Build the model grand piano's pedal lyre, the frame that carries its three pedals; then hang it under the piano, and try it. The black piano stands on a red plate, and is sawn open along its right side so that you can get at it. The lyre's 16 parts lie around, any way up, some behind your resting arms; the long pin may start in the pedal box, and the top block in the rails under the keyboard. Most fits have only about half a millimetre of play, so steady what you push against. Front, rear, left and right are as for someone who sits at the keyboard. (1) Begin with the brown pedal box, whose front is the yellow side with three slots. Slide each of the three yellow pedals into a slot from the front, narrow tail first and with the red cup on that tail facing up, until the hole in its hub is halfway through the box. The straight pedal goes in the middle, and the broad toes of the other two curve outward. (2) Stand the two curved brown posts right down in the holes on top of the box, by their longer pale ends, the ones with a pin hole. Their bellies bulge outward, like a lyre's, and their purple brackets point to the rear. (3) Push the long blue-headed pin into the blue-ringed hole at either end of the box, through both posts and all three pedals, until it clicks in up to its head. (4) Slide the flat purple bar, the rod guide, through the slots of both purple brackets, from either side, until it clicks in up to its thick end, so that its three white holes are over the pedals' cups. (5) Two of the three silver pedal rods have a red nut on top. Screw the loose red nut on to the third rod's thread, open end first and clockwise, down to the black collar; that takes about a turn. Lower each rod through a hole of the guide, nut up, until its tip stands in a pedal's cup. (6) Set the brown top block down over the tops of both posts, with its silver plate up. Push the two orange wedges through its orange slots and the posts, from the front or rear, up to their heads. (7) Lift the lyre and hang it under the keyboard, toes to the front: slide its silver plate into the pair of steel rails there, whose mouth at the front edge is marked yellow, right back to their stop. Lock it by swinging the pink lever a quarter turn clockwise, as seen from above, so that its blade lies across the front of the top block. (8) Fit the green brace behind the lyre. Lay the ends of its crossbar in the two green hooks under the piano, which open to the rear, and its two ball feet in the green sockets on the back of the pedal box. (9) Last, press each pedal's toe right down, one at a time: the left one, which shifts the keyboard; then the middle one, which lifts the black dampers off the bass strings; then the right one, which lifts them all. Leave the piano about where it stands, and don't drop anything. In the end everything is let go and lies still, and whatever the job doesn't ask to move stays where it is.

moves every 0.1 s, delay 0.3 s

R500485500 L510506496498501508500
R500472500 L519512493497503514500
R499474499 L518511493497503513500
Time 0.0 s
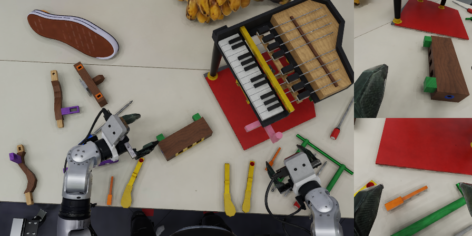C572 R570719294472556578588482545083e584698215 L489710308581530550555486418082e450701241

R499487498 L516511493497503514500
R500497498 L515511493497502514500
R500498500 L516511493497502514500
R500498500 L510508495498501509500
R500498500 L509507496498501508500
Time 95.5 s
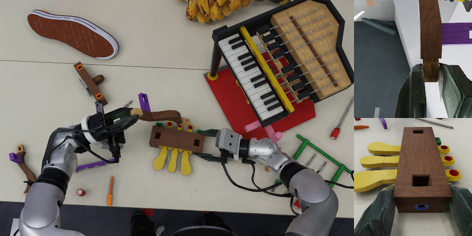C572 R516728302407533517518499598050e575684262 L488675306594475523479514597014e442671253

L524505497504510519490
L525506497503510520490
L525506498503510520490
L525506499503509520490
L525507499503509519490
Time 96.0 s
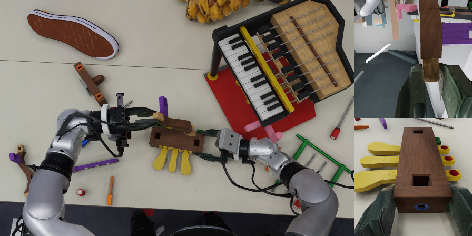C572 R516728302407533517518499598050e575684262 L498677304600500506494504600014e445666258

L527507498503508519490
L526507499503508519490
L517504500502505513490
L514505501501503510490
L513503501501502508490
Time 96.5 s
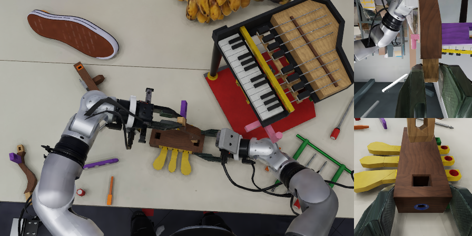C572 R516728302407533517518499598050e575684262 L511680302594534490511499599014e452660263

L516502501502503508490
L513501502502502507490
L510500502502502506490
L507499502501501503490
L504500502
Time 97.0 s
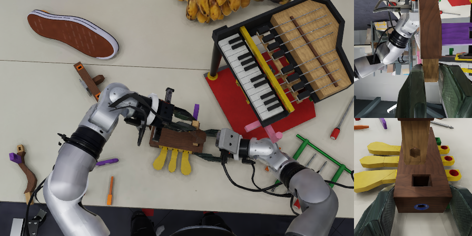C572 R516728302407533517518499598050e575684262 L517683301587548485517500598014e458656266

L502502502e504495501
L502504502e504496501
L503504502
L503501502
L503497502
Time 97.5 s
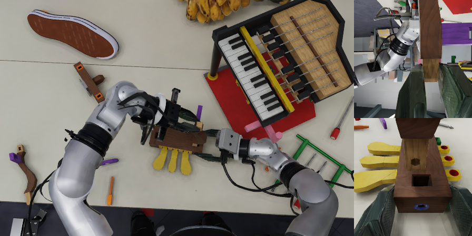C572 R516728302407533517518499598050e575684262 L518685301584552484519501598014e460655267

L503496502
L503496502
L503495502
L502495502
L502496501
L502497501
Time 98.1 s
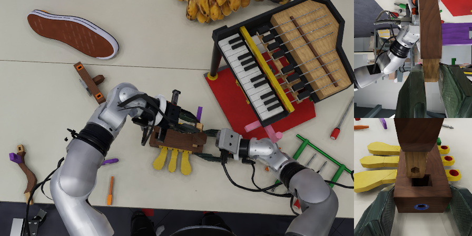C572 R516728302407533517518499598050e575684262 L518687301584551484519501598014e460655268

L501498501
L501498501
hold
hold
hold
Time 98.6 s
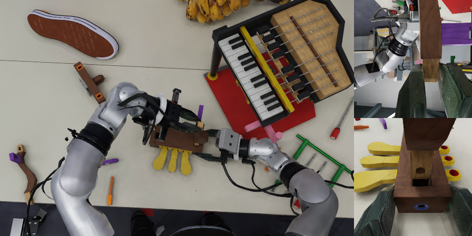C572 R516728302407533517518499598050e575684262 L519686302585550484518500598014e461655268

hold
L500501500
hold
L500501500501500501490
hold
L500502500
L499503500
L499502500
L499502500
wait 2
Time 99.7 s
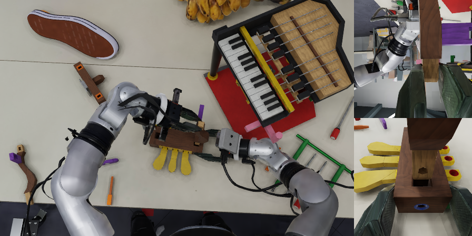C572 R516728302407533517518499598050e575684262 L519686302585550485518499598014e461655268

hold
L500502500
L500503501
L500503501
L500503500
L500504500
L500505500
L500506500
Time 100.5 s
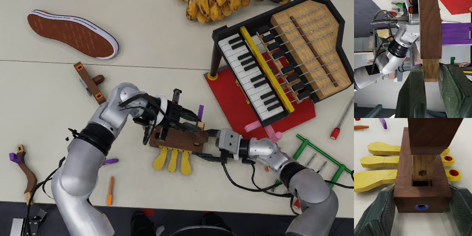C572 R516728302407533517518499598050e575684262 L519687302585551485518499598014e461655268

L500507501
L500505501
L500503500
L500501500
Le503496501
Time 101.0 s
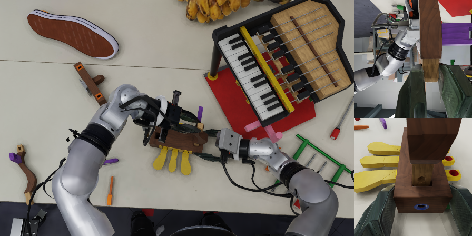C572 R516728302407533517518499598050e575684262 L519689302585551485518499598014e461656268

L500505500
L500509501e501505501
L500513501
L501513501
R499497502 L501510500
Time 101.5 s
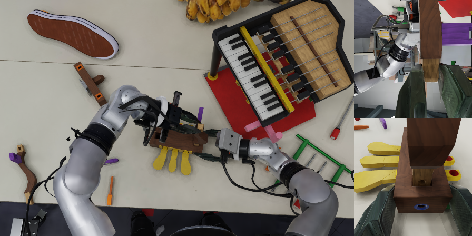C572 R516728302407533517518499598050e575684262 L519691302585551485519499598014e461656268

R498495503502500501490 L501508500
R498493504503500502490 L501507500
R497491505503501502490 L501507500
R497491504503501502490 L501505500
R497491504503500502490 L500504500
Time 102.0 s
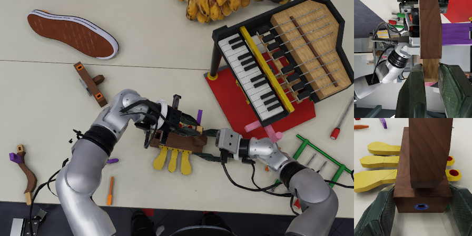C572 R516728302407533517518500598050e575684262 L519696302585551485518499598014e461660269

R498494503502500502490 L500503500
R499497502501500501490 L500502500
R500499501500500500490 L500501500
R500501500 Le504495501
Le504495501
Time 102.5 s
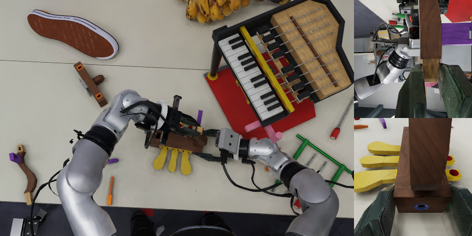C572 R516728302407533518518499598050e575684262 L519696302585550484519498598014e462660269

hold
hold
hold
hold
L500501500500500501514
L500501500500500501512
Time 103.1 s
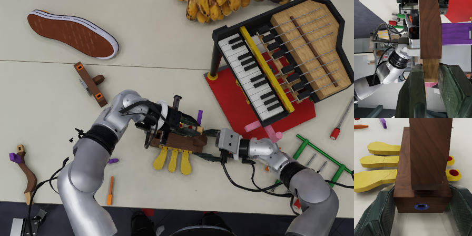C572 R516728302407533517518499598050e575684262 L519696302585550485519498598014e462659269

L500501500500501500509
L501498500
L501498501
L500498500
hold
hold
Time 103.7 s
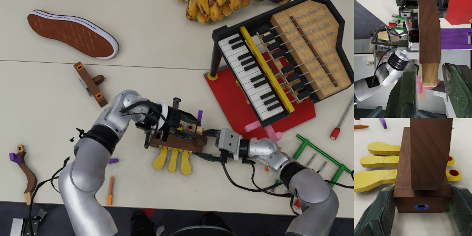C572 R516728302407533517518499598050e575684262 L519697302584551485519499598025e463659269

L494491501
L487482501
L483477503
L483477503
L495476508501496493500
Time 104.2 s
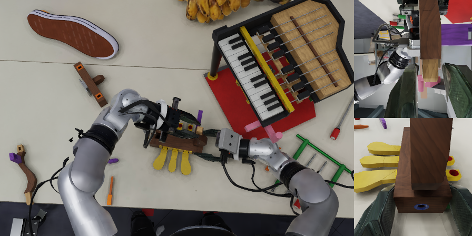C572 R516728302407533517518499598050e575684262 L518695302585551484519498598025e462659269

L505473513504493486500
L511470516505491481516
L510468517506490480516
L508466518505489480509
L505464518505489480500
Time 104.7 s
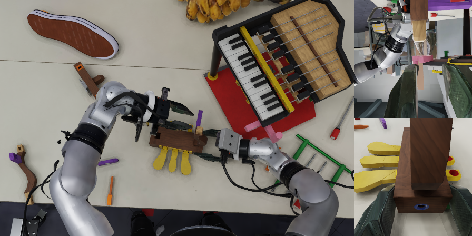C572 R516728302407533517518499598050e575684262 L514685305590543489514495599028e460656267

L502463518505489480500
L499462518504489480500
L495461518504488480500
L492461519503488480500
L488461518503487480500
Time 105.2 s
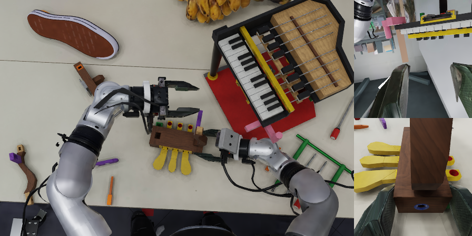C572 R516728302407533517518499598050e575684262 L517671313599515507495486599041e458658267

L486461518503487480500
L482461518502487480500
L481462517502487480500
L476463517501487480500
L474463516501487480500
